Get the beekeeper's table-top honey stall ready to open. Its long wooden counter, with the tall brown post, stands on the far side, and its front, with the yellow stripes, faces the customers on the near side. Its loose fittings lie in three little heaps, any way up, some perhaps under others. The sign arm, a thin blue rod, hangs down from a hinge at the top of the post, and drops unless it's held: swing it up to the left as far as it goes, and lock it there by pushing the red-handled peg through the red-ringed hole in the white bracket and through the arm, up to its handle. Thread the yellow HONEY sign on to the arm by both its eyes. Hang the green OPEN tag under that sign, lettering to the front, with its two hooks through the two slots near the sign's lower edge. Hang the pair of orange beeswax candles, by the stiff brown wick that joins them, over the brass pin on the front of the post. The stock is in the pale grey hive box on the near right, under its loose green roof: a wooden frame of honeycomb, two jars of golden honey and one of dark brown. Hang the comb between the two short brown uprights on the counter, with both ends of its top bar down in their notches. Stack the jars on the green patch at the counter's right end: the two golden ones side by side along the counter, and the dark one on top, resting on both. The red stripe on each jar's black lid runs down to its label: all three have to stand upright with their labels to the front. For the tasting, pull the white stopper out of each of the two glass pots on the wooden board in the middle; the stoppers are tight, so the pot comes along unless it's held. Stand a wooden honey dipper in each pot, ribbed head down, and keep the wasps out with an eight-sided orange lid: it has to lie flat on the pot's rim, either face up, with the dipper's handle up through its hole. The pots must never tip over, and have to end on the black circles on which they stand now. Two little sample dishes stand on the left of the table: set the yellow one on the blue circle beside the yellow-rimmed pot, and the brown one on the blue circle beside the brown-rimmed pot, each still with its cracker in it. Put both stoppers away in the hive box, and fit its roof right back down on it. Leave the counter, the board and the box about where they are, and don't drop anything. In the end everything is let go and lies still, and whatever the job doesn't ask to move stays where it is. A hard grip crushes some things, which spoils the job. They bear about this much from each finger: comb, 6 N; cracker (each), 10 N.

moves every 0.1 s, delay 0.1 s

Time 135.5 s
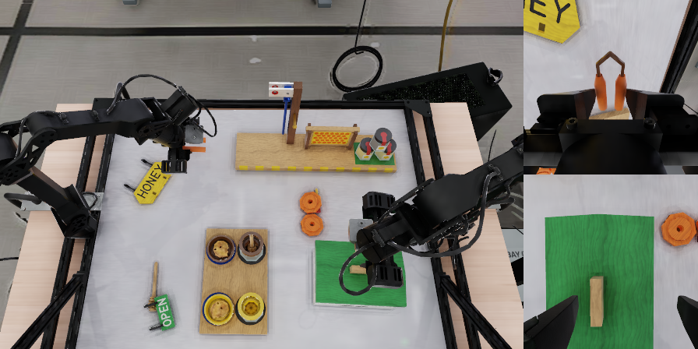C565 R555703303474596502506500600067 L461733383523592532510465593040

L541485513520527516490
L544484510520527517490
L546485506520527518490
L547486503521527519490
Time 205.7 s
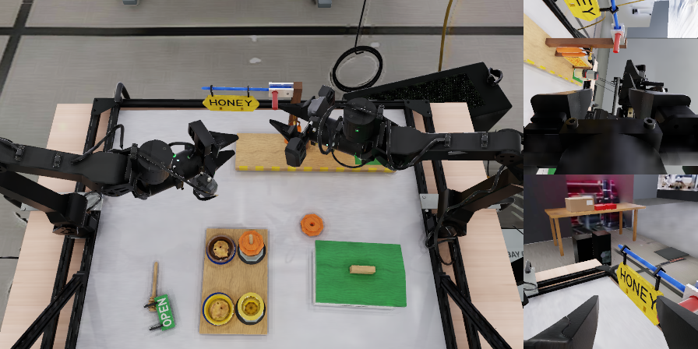C565 R511677369414517548549501587039 L494686348582530548525405516049

L518544441486514519500
L511547437486514521500
L503547434487513523500
L493547434488511525500
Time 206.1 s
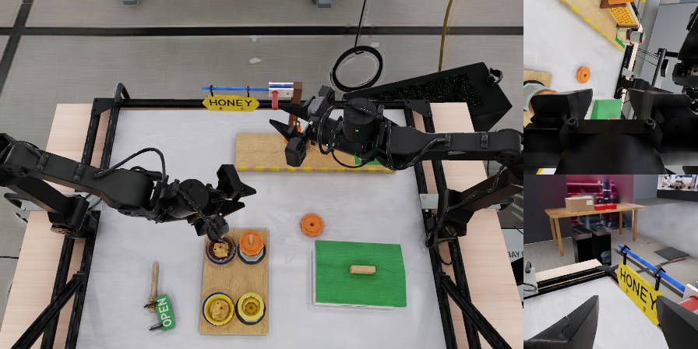C565 R511677369414517548549501587039 L497707319573564522559424527049

L484546435489509527500
L475544439491507528500
L467541443493505528500
L462537448496503528500
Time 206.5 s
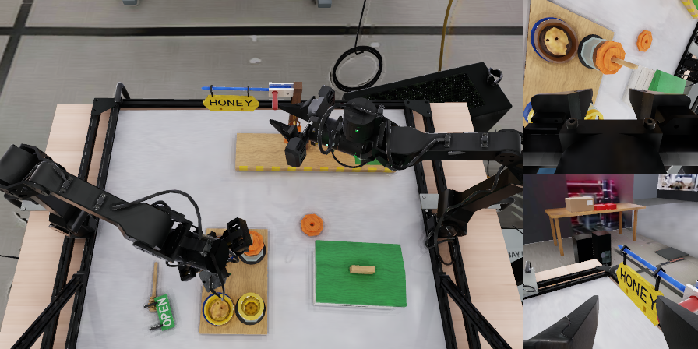C565 R511677369414517548549501587039 L486724295544589509585455528049

L458532453498502527500
L455527460501500525500
L454522467503499524500
L455517473505498522500
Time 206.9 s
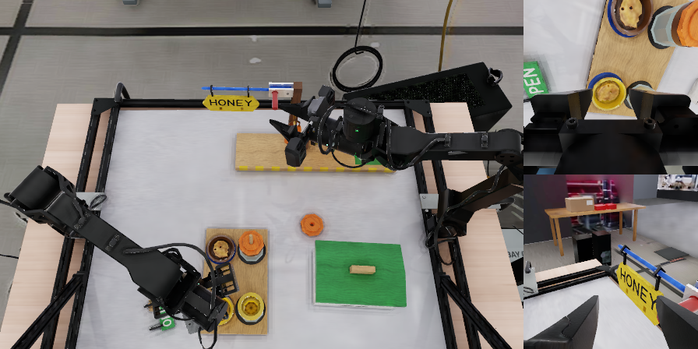C565 R511677369414517548549501587039 L470733281515598510594482528049

L458513478506498519500
L463509483506497516500
L468506486506497514500
L474504491506498511500
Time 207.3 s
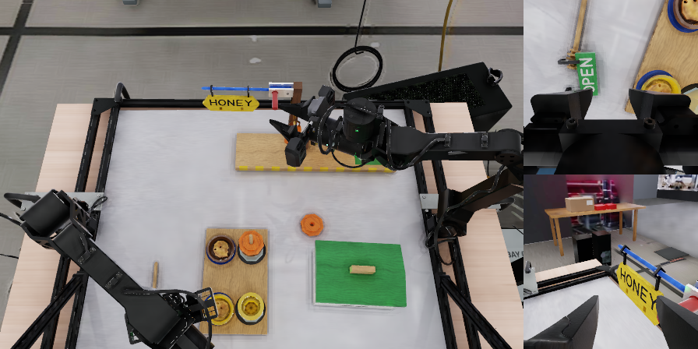C565 R511677369414517548549501587039 L454737273490597520595504531049

L481502494504499507500
L489501496502499504500
L497500498
hold
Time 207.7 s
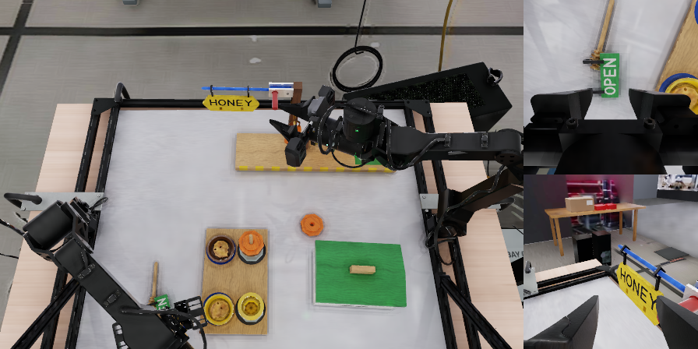C565 R511677369414517548549501587039 L450737272485596522594507532049

hold
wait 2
L499505501
L498510502
L498513503
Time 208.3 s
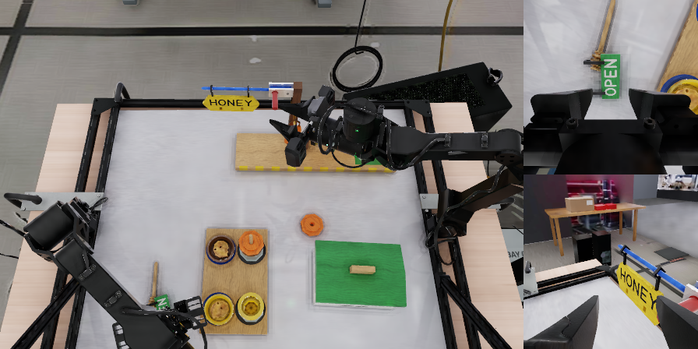C565 R511677369414517548549501587039 L449739273484596523594508533049

L499513503
L499512503
L498512502
L498511502
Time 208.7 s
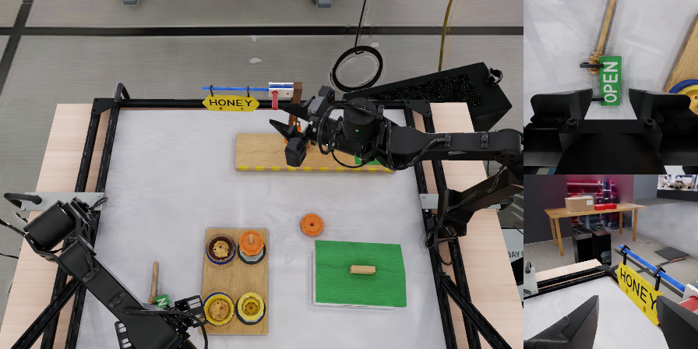C565 R511677369414517548549501587039 L449744274484596523594508533049

L498512503
L499507502
L500503501
hold
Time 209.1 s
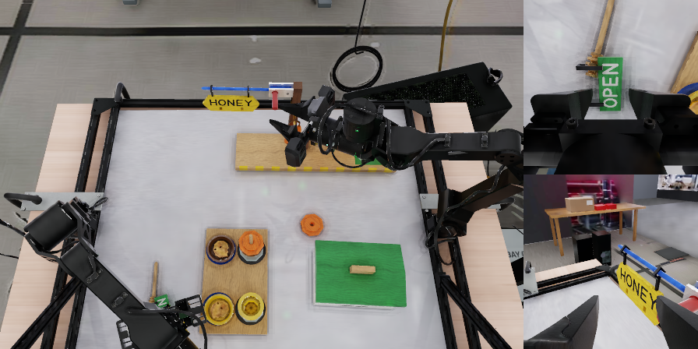C565 R511677369414517548549501587039 L448747274485596522594507533049

hold
L500500500500501500473
L500500500500501500473
L500500500500500500484
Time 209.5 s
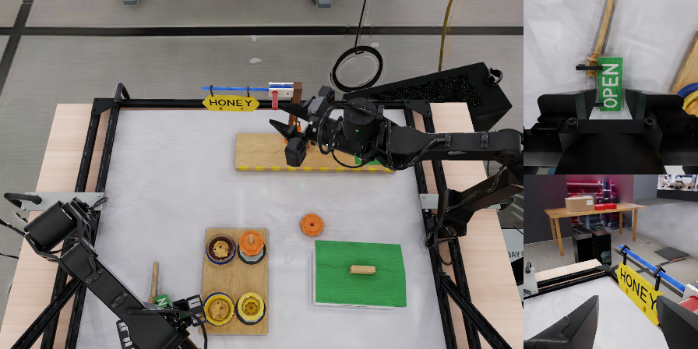C565 R511677369414517548549501587039 L448747274485596522594508532029

L500500500501500500493
L500500500500500500493
L501500500500500500493
L500494500
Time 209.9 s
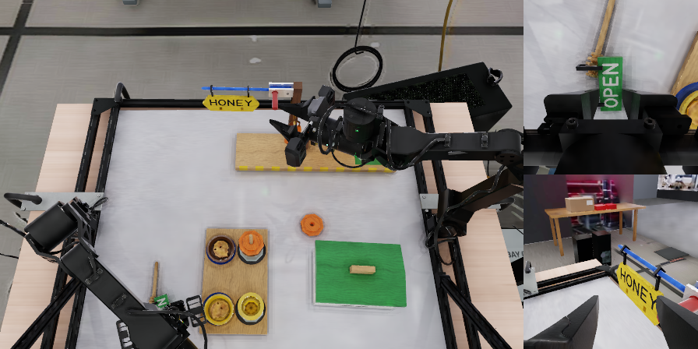C565 R511677369414517548549501587039 L448747274484596522594508532029

L499488501
L506472501498500498490
L512460501496500495490
L523453501492500491504
